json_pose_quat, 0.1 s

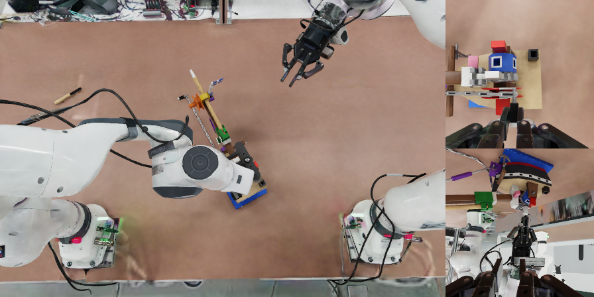R 371 -178 374, -73 56 -40, -60 -80 -2, 22. L 102 -11 203, 11 -23 -97, -89 -45 0, 10. Camera -85 18 1042, 34 0 -94, -1 -100 -1
{"right": {"position": [0.371, -0.178, 0.374], "rotation": [0.182, -0.796, 0.257, 0.516], "gripper": 0.022}, "left": {"position": [0.102, -0.011, 0.203], "rotation": [0.068, 0.845, -0.520, 0.108], "gripper": 0.010}}

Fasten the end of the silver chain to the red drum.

{"right": {"rotation": [0.182, -0.796, 0.257, 0.517], "gripper": 0.021}, "left": {"position": [0.102, -0.012, 0.190], "rotation": [0.062, 0.850, -0.511, 0.112], "gripper": 0.000}}
